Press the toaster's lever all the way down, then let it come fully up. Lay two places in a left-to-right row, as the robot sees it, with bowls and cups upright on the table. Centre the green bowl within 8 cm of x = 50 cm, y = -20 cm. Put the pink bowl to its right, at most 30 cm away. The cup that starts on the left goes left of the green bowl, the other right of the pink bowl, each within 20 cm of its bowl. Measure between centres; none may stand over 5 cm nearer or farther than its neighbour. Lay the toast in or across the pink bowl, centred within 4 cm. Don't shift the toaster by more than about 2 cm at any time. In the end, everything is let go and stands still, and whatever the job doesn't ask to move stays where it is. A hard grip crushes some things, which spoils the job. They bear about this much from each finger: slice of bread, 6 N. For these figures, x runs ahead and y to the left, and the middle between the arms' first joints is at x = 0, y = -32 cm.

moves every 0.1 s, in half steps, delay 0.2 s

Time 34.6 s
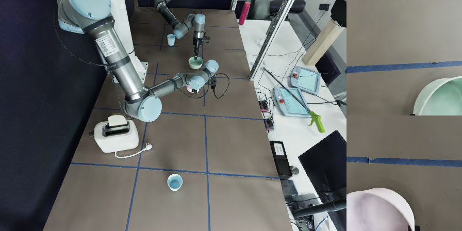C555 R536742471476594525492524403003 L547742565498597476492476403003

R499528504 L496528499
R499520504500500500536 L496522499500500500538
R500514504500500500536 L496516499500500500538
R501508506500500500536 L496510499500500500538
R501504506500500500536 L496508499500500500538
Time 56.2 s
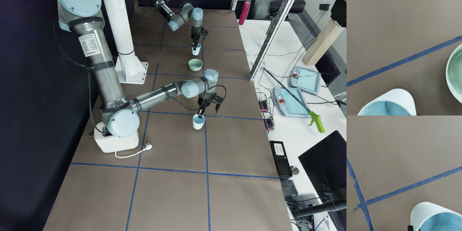C555 R543732411495599488459487410003 L546731583505599509458510410003

R470492717506502499496
R470490679
R476492632
R482494585
R489496546
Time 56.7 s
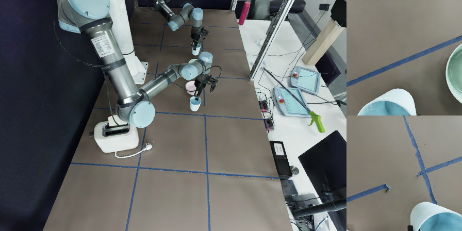C555 R540731443495599489458488410003 L546731583504599509458510410003

R495498523
R497498510
R501500506
hold
hold
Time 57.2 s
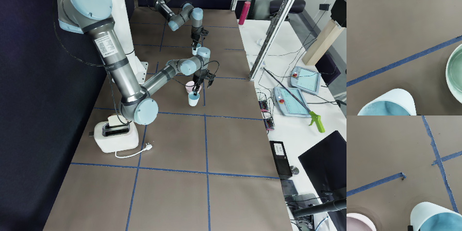C555 R538730453495599490458489410003 L546731583505599509458510410003

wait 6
R500508498 L500508500
R500516498 L500518500
R500526498 L500526500
R498534498 L500534500
R498536498 L500534502
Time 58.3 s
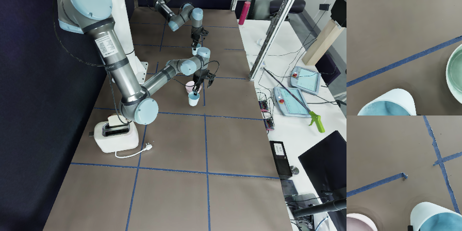C555 R538731454496599491458490410003 L546731582504599509458510410003

R498534498 L498534502
R498530498 L498530502
R498526500 L498528502
R498520500500500500536 L498520502502500500537
R498514500500500500536 L498514502502500500537
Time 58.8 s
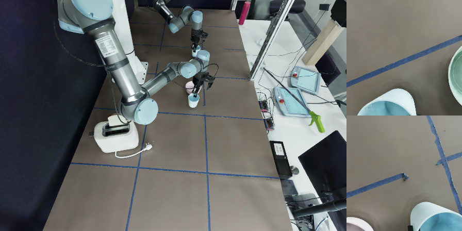C555 R538736453496599491458490410003 L546736582505599509458510410003

R498508500500500500536 L500508502500500500537
R498506498500500500536 L500504502500500500537
R498504498500500500527 L500502500500500500522
R498502498500500500512 L500502502500500500506
hold
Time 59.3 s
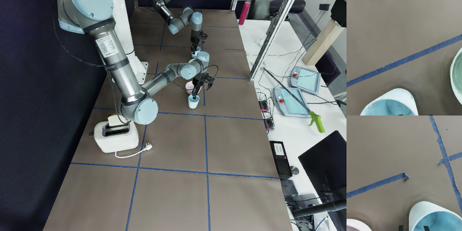C555 R538738454496599491458490410033 L546738582505599509458510410037

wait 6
R500494502 L500488498
R500488502 L498478496
R500482502 L498468496
R502476502 L499458494
R502472502 L501452494
R504470503 L501450494
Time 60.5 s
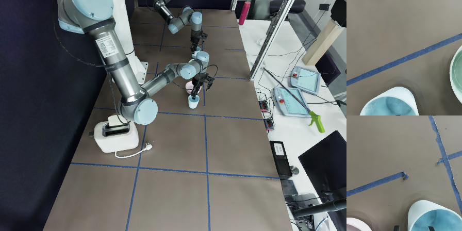C555 R538737453496599490458490410040 L545737583504599510458511410040

R504470503 L501448496
R504470503 L501448496
R504470503 L502448500
R504468501 L504448503
R504468501 L506452513
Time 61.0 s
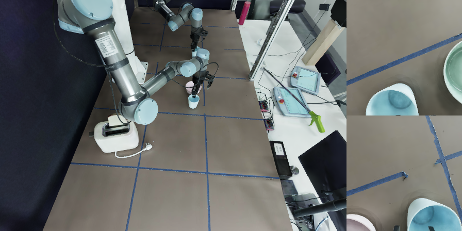C555 R538733454496599490458489410040 L545730582504599510458511410040

R504468501 L507456521
R504470501 L505460528
R504470501 L506464534
R504476501 L506470530
R504480501 L505476526
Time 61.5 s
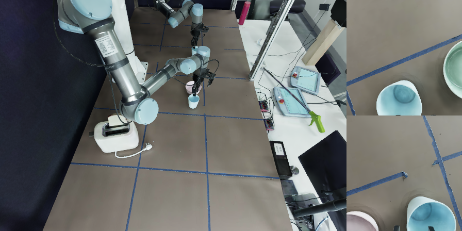C555 R538729454496599490458489410040 L545724584504599509458510410040

R502484502 L504482520
R502488502 L504486516
R502490502 L504488514
R502492500 L503490512
R504492500 L503490510
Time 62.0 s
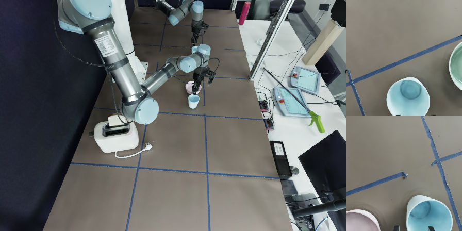C555 R538726454496599490458489410040 L545721587504599509458510410040

R504492500 L503492510
R504494500 L503492508
R504490501 L503490512
R502488502 L504486516
R502490502 L504488514
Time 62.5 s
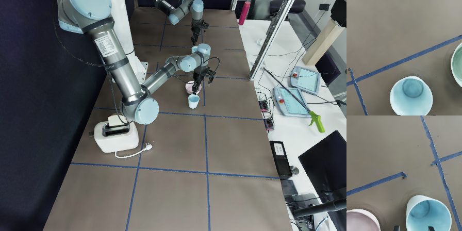C555 R538726454496599490458489410040 L545720589504599509458510410040

R502492502 L503490510
R504494500 L503492506
R504494500 L502494504
R504496500 L502496502
R502496500 L502496502
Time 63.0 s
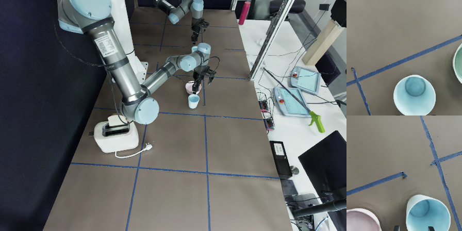C555 R538725454496599490458490410040 L546719590504599509458510410040

hold
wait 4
R491502493498498502500
R466504468497494508500
R425506433494488517500
R375506388491480525500
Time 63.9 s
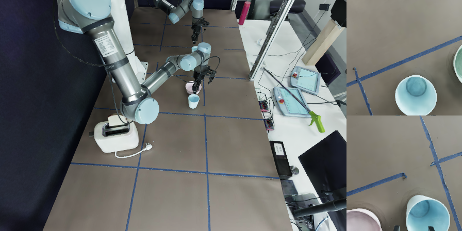C555 R538724454496599491459490410040 L546718591505599509458511410040

R324500350490472535500
R276488318489464546500
R312486352492470537500
R285470341493468545500
R258450332496466549500
